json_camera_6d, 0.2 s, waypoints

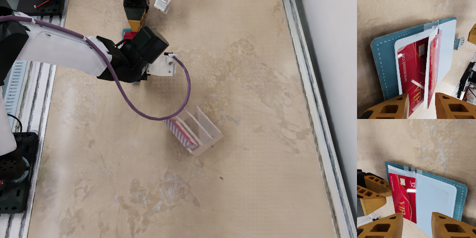R -100 -175 869, 5 -35 93, -8 93 35, 24. L -130 -274 940, -8 98 20, -2 20 -98, 21. Camera 753, 1 -44 -90
{"right": {"position": [-0.100, -0.175, 0.869], "rotation": [0.996, 0.092, -0.018, -0.080, 0.932, 0.354], "gripper": 0.024}, "left": {"position": [-0.130, -0.274, 0.940], "rotation": [0.996, 0.084, -0.001, -0.018, 0.202, -0.979], "gripper": 0.021}}

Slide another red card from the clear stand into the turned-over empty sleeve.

{"right": {"position": [-0.100, -0.175, 0.869], "rotation": [0.996, 0.092, -0.017, -0.080, 0.932, 0.353], "gripper": 0.023}, "left": {"position": [-0.128, -0.271, 0.933], "rotation": [0.998, 0.061, -0.027, -0.039, 0.216, -0.976], "gripper": 0.021}}
